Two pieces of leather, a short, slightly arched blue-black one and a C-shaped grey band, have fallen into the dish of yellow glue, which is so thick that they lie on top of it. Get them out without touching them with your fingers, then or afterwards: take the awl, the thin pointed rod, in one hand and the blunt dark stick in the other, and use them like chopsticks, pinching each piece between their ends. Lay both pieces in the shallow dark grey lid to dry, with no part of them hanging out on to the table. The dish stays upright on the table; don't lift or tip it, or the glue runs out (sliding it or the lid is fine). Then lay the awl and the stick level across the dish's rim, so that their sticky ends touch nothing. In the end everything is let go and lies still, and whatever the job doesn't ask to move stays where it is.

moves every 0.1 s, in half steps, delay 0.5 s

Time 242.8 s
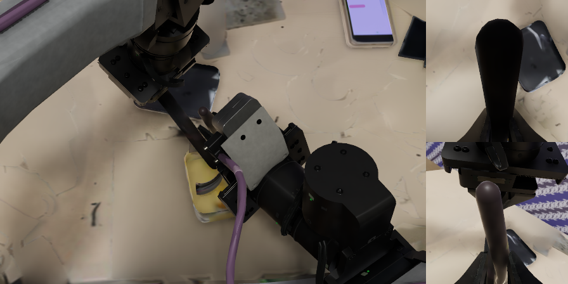C561 R499632328437518575572477566015 L482637346482594529567490574012

R444498462482464516490 L557446598542492463490
R445498456482464516490 L558446594542492463490
R445496454482462516490 L556444591542492461490
R445496454484462516490 L556444591542492461490
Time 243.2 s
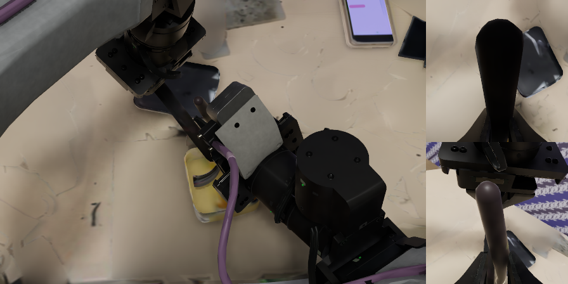C561 R498632331437519576572477565015 L481637349482594529566490574012

R445496454482462516490 L556444591542492463490
R445496454484464516490 L556444591542490463490
R443496454484464516490 L556444591542492463490
R445496454482464516490 L556444591542490463490
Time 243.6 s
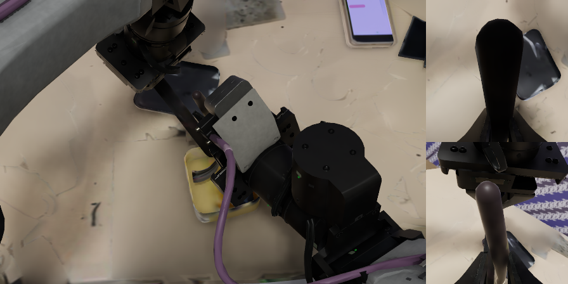C561 R498632332438519576572477565015 L481638350482594529567490574012

R435492471484468516490 L554440607544496463490
R426486486484472516490 L551438621544502463490
R413482511486478518490 L548434646544510463490
R421484498486478518490 L553438633544508461490
R416482507486482518490 L553438641542514461490
R426486486486478518490 L559440618542510461490
R428484486486476518490 L561438616544508463490
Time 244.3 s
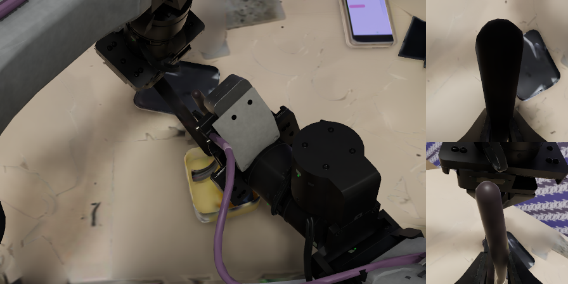C561 R497632333438519576572477565015 L481637351482594529567490573012

R419486495488478519490 L559444622542512463490
R423486490488478517490 L561444618542510463490
R413486509490482519490 L559446634542516461490
R414484501490480519490 L558444625540516459490
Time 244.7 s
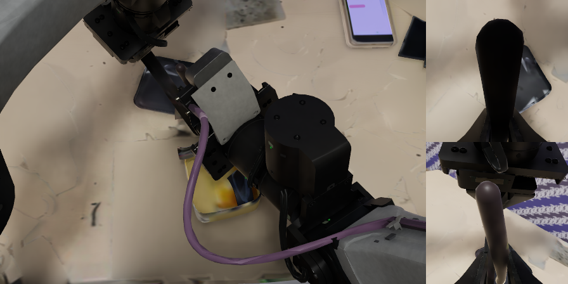C561 R493630342443519580576477560015 L478636361485594531572489569012

R405478518492486521490 L557442639542524459490
R398476527492488523490 L558442643542530459490
R406478508492482523490 L561442622540524459490
R413480493492478523490 L566446606538520460490
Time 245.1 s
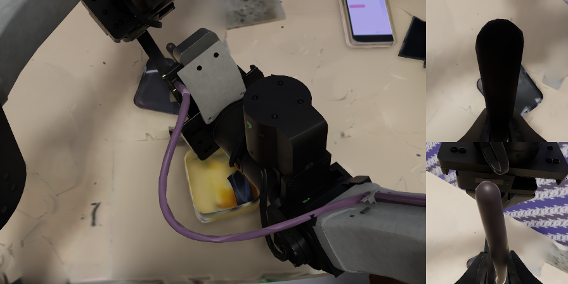C561 R491631346446519582579477558015 L477636366486594532575489565012

R407484498494480523490 L570452605538526460490
R394486521496484523490 L565454622540532459490
R395486515496482523490 L565456614538528460490
R398496509494482523490 L570468605534528460490
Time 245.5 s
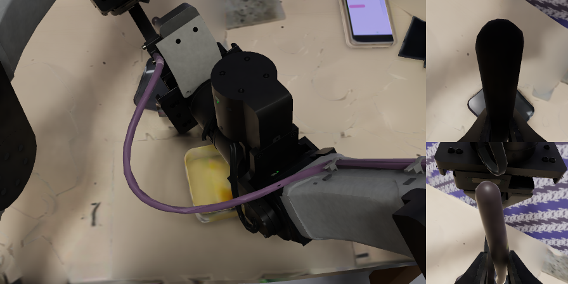C561 R487630357454517587584477549015 L474636378492593536581485556012

R400502505492482523490 L579476596532528460490
R400512505492482523490 L578488592530524463490
R399520495490478523490 L577500580526518465490
R405520480488474523490 L581500564522512465490
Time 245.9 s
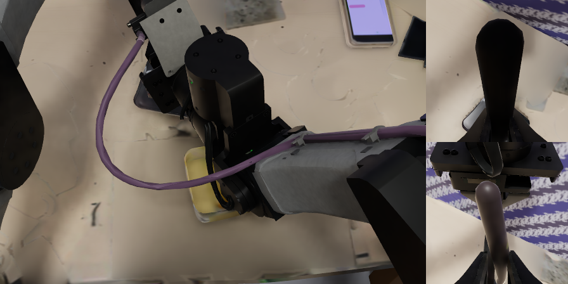C561 R483632365459517590587477544015 L472637387497592539585482549012

R409514476490474523490 L585494559525508467490
R436498485494482519490 L561486544519506474490
R461488496498492514490 L535484530516506482490
R487484507501498510490 L516486518511506491490
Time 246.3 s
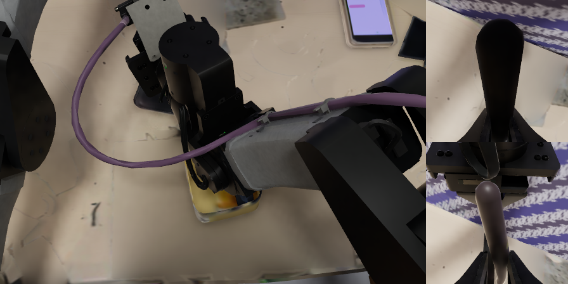C561 R482636371465518592589477538015 L471642393500592539588482543012

R510484517503506506490 L496492504504504498490
R523482524502508504490 L486472500504502500490
R533480531502510504490 L477460496502500502490
R531458525507508507490 L471440491506500501490
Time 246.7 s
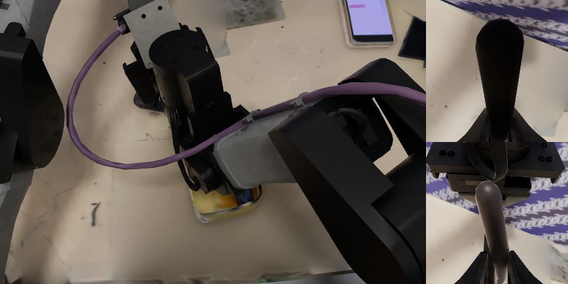C561 R481643372468522592590478537015 L471648394499593536589484543012

R528438517511508509490 L468416485508498499490
R523408508515506512490 L468386485516498496490
R524378501520504516490 L468354487524498495490
R536388476512498515490 L486374463519496494490
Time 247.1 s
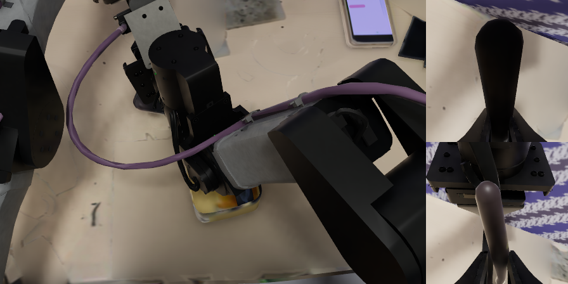C561 R482643373469522592591479536015 L471652393499594534589485543012

R543416449499490512490 L506408439513492493490
R540456445491488509490 L513444438507492491490
R536478440485482508490 L524460443509488489490
R531490434481478506490 L534464446511488489490
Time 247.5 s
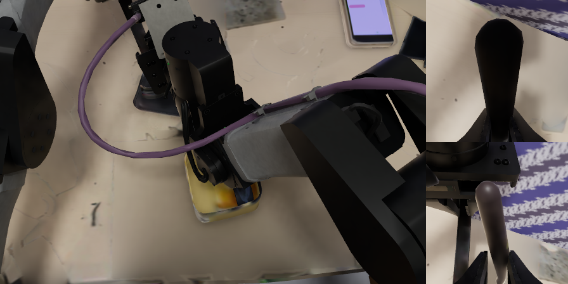C561 R486637375471518594592480532015 L468645391498594535589486544012

R531496434480478504490 L530464446511488489490
R531490432481476506490 L530458446513486487490
R531492428479476506490 L528458445515484486490
R531502428479476506490 L526464445511484487490
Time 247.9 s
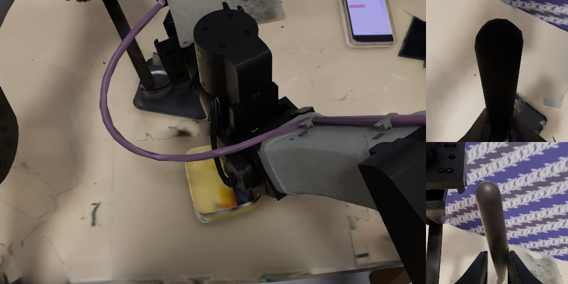C561 R493626367468515593592483535015 L467638379497594534587486548012

R530504424477476507490 L530468442511484487490
R530508422477474507490 L532470440509482487490
R526510425476474505490 L528474439509482487490
R524510423476474505490 L528474441509484487490
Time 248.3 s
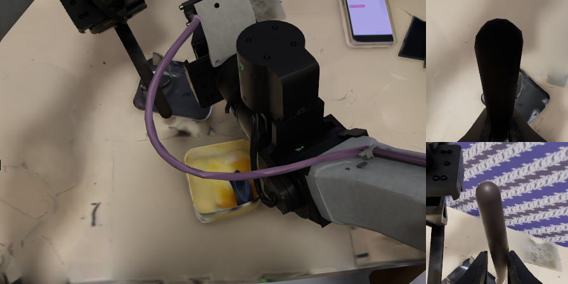C561 R500626357459523589589487544015 L471639367497595531584485553012

R520514427476474505490 L524476447509484489490
R519518432476476503490 L521478453507484489490
R513518438478478502490 L520478462507486489490
R505516453484482502490 L512478479507490491490
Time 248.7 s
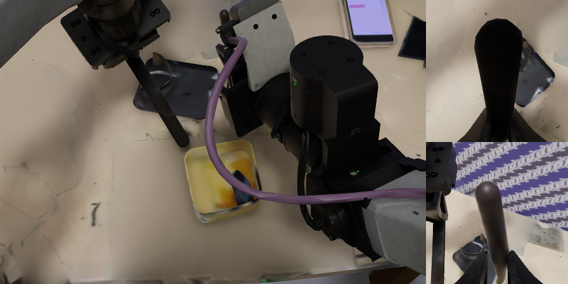C561 R506625348452528583585492551015 L475639356497595530580484558012

R504518459486484501490 L510480483507492491490
R502518466488486501490 L509484487507492491490
R505514469490488501490 L508486485507494493490
R503508472492490503490 L509484487507496493490
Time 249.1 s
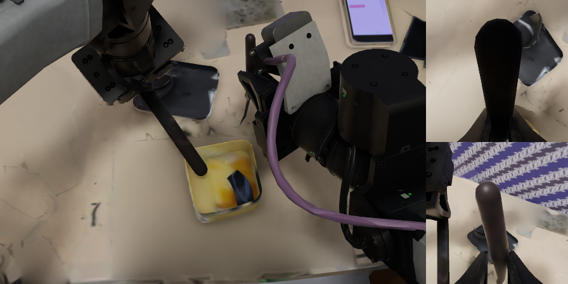C561 R511625338444534576580499559015 L479640345498596529576483563012

R503506474494490503490 L509482491509496493490
R503506474494492503490 L509482491509496491490
R505506475494492501490 L509484491507496491490
R504504477496492500490 L510482495507496493490
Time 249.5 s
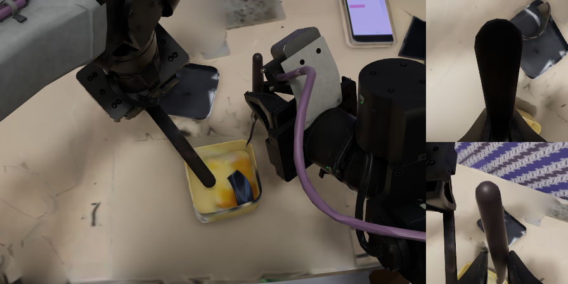C561 R512628334441538572578502563015 L480641342497596528574483565012

R502502484496492502490 L508480499507498493490
R499502486496494502490 L506478501507498493490
R497500488496494502490 L502476504507500493490
R497498488 L502476504507500493490
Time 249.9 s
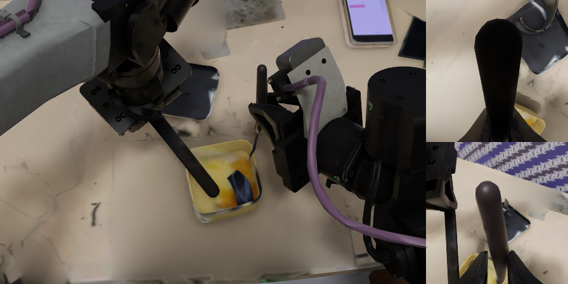C561 R513630332439539569576504565015 L481642339497596528572482567012

R497498488 L502476504507500493490
R499498490 L502478502506500495490
R499496494 L502488502
hold
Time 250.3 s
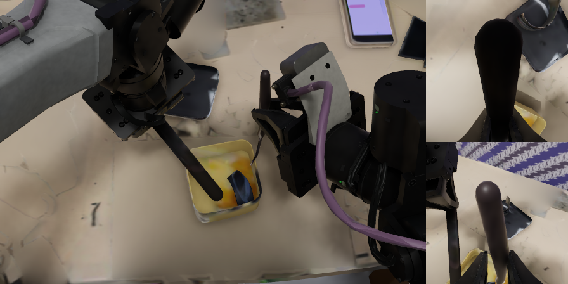C561 R514630331439539568576505565015 L482643338498596528572482568012

hold
hold
hold
hold
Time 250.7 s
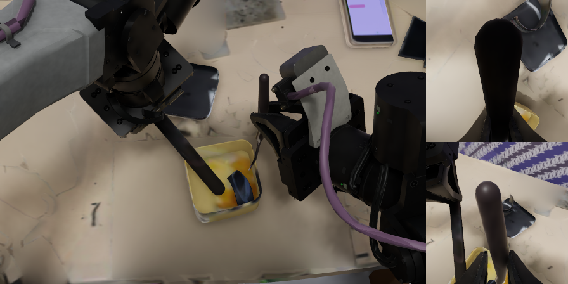C561 R513630330437540567574506567015 L482640338499595531571479567012

hold
hold
hold
hold
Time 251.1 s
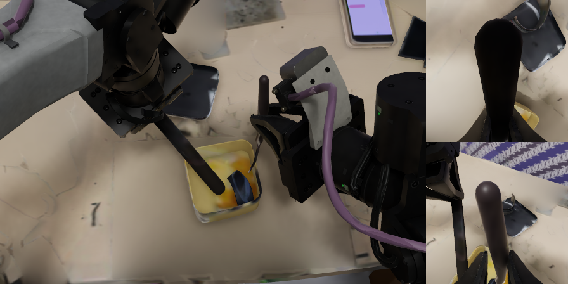C561 R513630329437540566574507567015 L482640338500595531571478567012

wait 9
R502516502 L500520500
R504528504 L500536502
R504534502 L500540502
R504544500 L498546500
R502540500 L500542500
R502536502 L500538500
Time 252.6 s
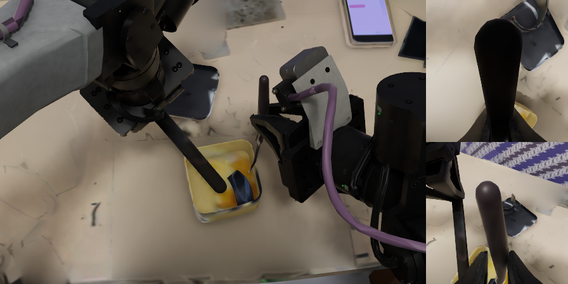C561 R513630329437540566574506567015 L482639339500595532571478567012

R500528500 L500532498
R498524496 L500530498
R495524494 L498530498
R493530495 L498532498
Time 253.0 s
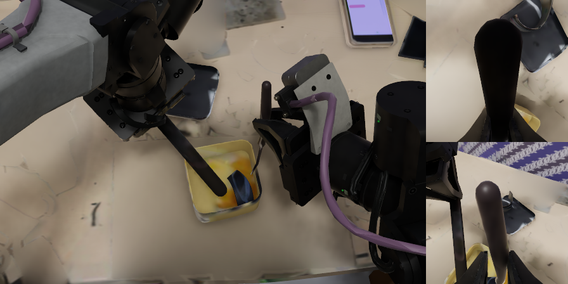C561 R514634330438540567575506566015 L482643339500595531571478567012

R493534495 L498534496
R495528494 L498530496
R495520494 L498524496
R495514494 L498520496
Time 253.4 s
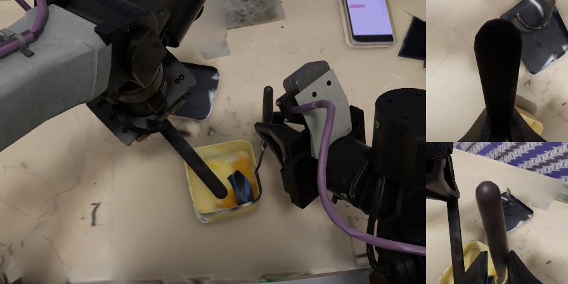C561 R515637330438539568575505566015 L483645339500595532571477567012

R495514494 L497518494
R497518492494498501490 L497518494
R497518492494498501490 L497518492
R497516492494498501490 L495516494
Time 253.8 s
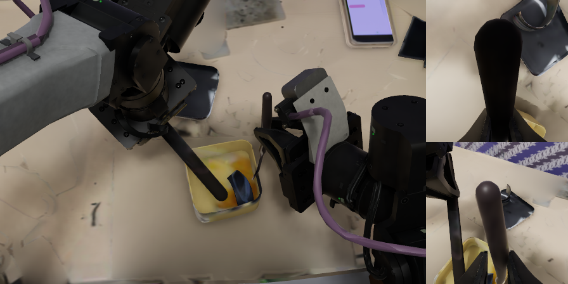C561 R515639330438539568575505566015 L483648339500595532571477567012

R497510494 L498510496
R498504498
hold
hold
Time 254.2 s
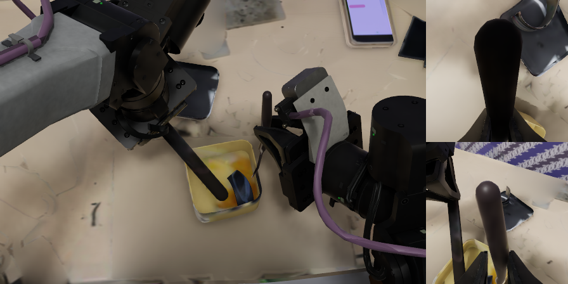C561 R515639331438539568575505566015 L483648339500595532571477567012

hold
hold
R498500502492504505490
R499502506487506509490
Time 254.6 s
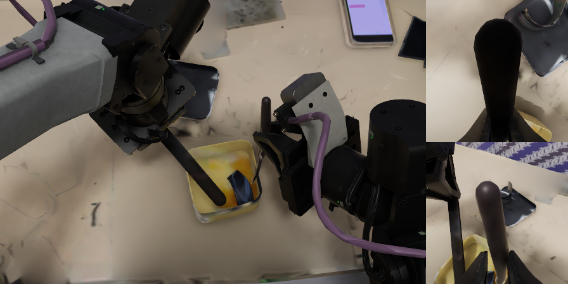C561 R515641330437540567575506566015 L482650339500595531571478567012

R499504512480512516490
R502504518474516523490
R505500524471520527490
R507502525467524530490
R509504523463524530490
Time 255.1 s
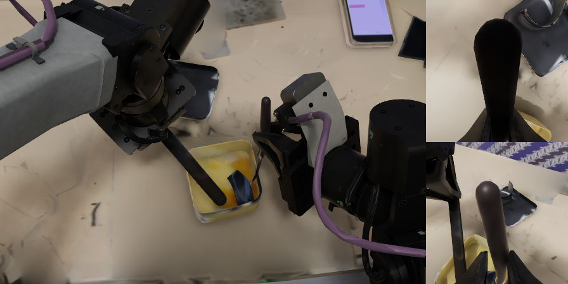C561 R515641330437540566575509566015 L482650339500595531571478567012

R511506523463526532490
R512500519463528534490
R514494515466530536490
R499482506484514522490
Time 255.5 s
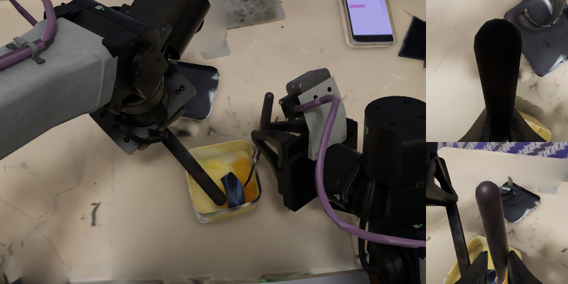C561 R514643331437542566577523559015 L482650339500595531571478567012

R482474500501496508490 L504498504
R469474495515482492490 L504496504
R461472492522474484490 L504496504
R457474489528468477490 L506496503
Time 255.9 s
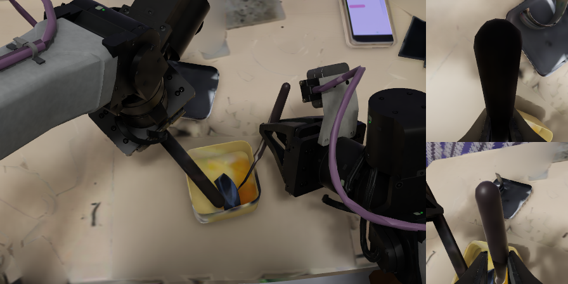C561 R517645334441544567580542542015 L482650338499595530572479567012

R456476487531466474490 L506494503
R458478482533464472490 L508494503
R460480480533464472490 L508494503
R461480476535464472490 L508494503
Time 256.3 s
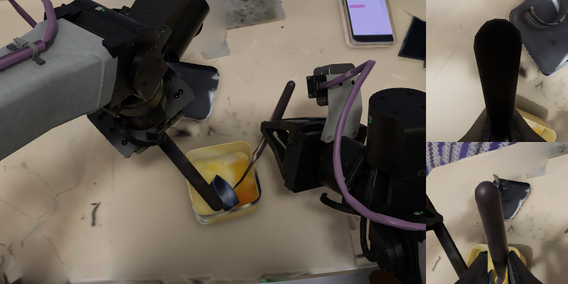C561 R516645334440544567579544542015 L482651338499596529572480567012

R463482472535464472490 L510494503
R464484468535464472490 L511492505
R466488465535466472490 L511492505
R468494467522474482490 L511492513508498495490
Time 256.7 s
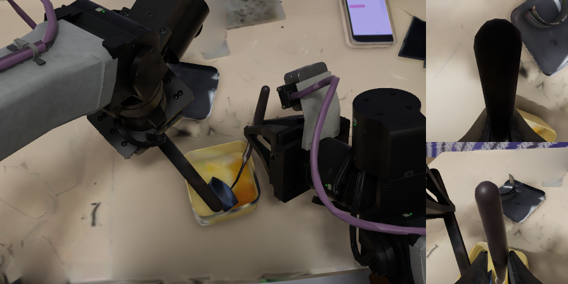C561 R512644332436543564577529557015 L481651337499596529572481567012

R471498471511480489490 L514490521509500493490
R470504463496482498490 L528478539516496484490
R465508452487480505490 L544466558525494475490
R457512438479474510490 L560450576535492466490
